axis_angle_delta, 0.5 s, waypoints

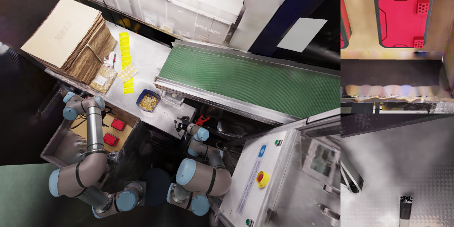R 552 -62 788, 42 57 -71, -81 59 -1, 36. L 496 398 928, -30 -68 -67, 91 -41 0, 87. Camera 274 -37 2114, 24 2 -97, 6 -100 -1

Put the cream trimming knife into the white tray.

right position: -0.1 0.0 -3.0; rotation: 0.25 0.92 0.30 0.4; gripper: 0.0
left position: 0.0 0.1 0.0; rotation: -0.62 0.74 0.26 0.4; gripper: 8.8
